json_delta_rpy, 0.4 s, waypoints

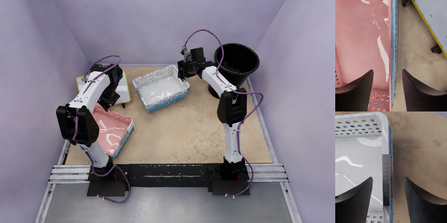R 557 -88 128, 63 42 -66, 44 -88 -14, 52. L 311 316 150, 0 51 -86, 88 -41 -24, 48. Camera -110 10 857, 48 -1 -87, 0 -100 0

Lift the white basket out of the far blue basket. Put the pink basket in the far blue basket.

{"right": {"position": {"x": 3.3, "y": 4.8, "z": 1.8}, "rotation": {"roll": 1.1, "pitch": -3.3, "yaw": 0.0}, "grip": 0.55}, "left": {"position": {"x": -0.7, "y": 3.9, "z": -23.6}, "rotation": {"roll": -0.5, "pitch": -1.9, "yaw": 0.3}}}
